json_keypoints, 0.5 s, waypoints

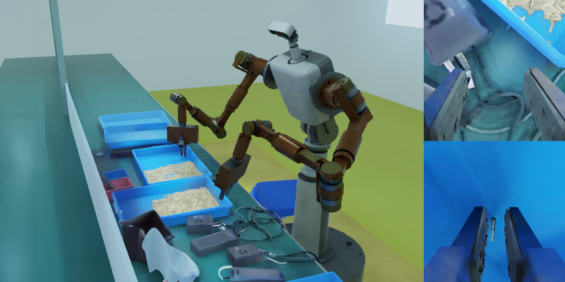R 396 -382 23, -1 1 -100, 87 -50 -1, 8. L 450 317 132, 20 -25 -95, -77 -64 1, 30. Camera 976 1612 848, -33 -88 -34, -94 35 0
{"right": {"points": [396.6, -382.7, 142.9, 383.5, -374.7, 23.1, 408.1, -388.9, 22.8]}, "left": {"points": [426.0, 346.4, 245.9, 430.5, 301.0, 132.1, 468.6, 333.0, 131.8]}}

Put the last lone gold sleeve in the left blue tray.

{"right": {"points": [405.3, -385.8, 137.9, 392.1, -377.8, 18.1, 416.4, -391.7, 17.8]}, "left": {"points": [425.7, 346.4, 246.0, 430.2, 300.9, 132.2, 468.5, 333.2, 131.9]}}
